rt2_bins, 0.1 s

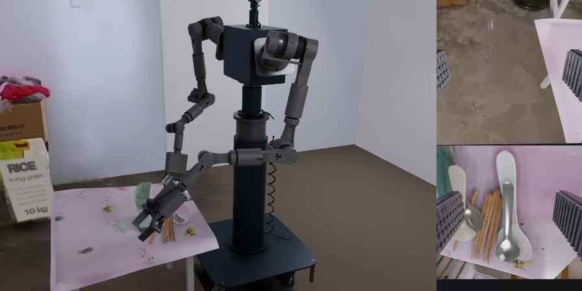R 347 -98 64, 26 40 -88, -96 -2 -29, 68. L 610 428 227, 75 -2 -66, 1 -100 3, 81. Base. Head 0 60. Camera 815 1651 967, -35 -87 -34, -93 37 0

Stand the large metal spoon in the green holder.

0 127 132 128 129 129 127 45 128 128 128 128 128 128 0 128 128 128 128 128
